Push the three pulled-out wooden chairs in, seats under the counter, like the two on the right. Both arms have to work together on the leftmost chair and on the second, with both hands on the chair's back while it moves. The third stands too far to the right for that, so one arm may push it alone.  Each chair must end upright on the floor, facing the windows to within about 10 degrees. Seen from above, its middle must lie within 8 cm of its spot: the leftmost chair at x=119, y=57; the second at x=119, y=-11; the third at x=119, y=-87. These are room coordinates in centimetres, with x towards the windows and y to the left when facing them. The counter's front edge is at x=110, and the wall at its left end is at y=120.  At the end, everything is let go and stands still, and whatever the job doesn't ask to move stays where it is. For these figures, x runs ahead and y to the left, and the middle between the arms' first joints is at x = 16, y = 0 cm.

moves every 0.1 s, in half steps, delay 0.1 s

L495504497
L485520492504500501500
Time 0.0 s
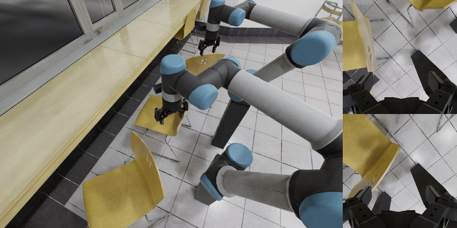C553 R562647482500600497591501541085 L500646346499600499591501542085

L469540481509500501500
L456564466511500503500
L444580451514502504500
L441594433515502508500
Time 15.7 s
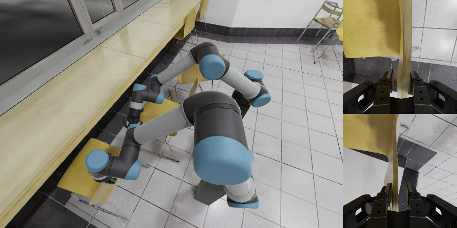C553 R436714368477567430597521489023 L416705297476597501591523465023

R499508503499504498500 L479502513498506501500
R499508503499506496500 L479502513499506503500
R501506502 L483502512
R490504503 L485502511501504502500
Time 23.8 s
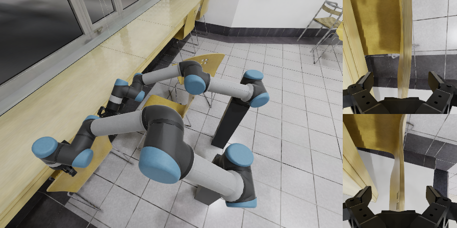C553 R395711383461564434592524469085 L365704310475597502584523451085

R512474517 L504478494
R512474517 L504480494
R512474519 L504478494
R513472521 L506478494
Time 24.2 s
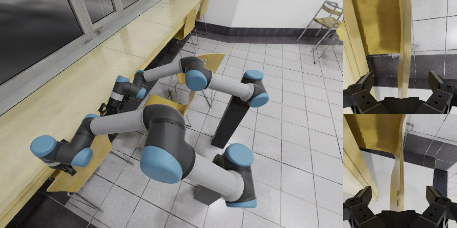C553 R397707386461564434592524469085 L366701310475597502584523451085

R512474519 L506480494
R512474519 L507480496
R514474519 L507480496
R514472519 L506480494
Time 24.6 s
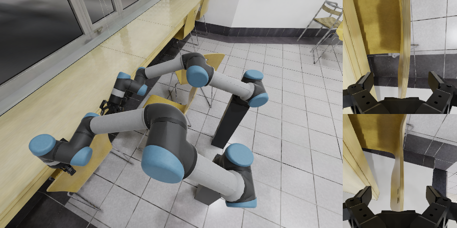C553 R399704390461564434592524469085 L366699310475597502584523451085

R514474517 L506482494
R511476515 L506482494
R511480515 L504482494
R511480513 L504484494
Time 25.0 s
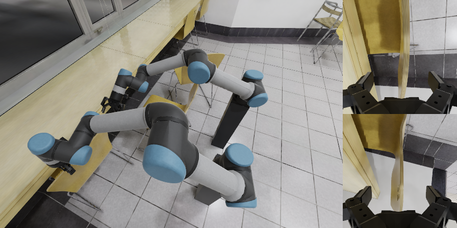C553 R401700393461564434592524469085 L367697310475597502584523451085

R510482512 L504484494
R509482510 L504482494
R507484510 L504484494
R506486506 L504488494
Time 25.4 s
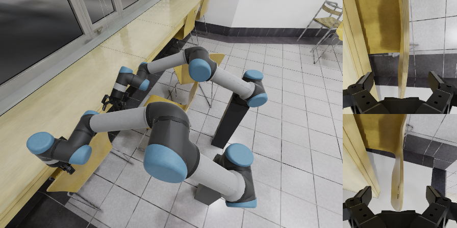C553 R402698396461564434592524469085 L367695310475597502584523451085

R506488506 L504488494
R508488504 L504488494
R508488506 L504488494
R506488504 L504488494
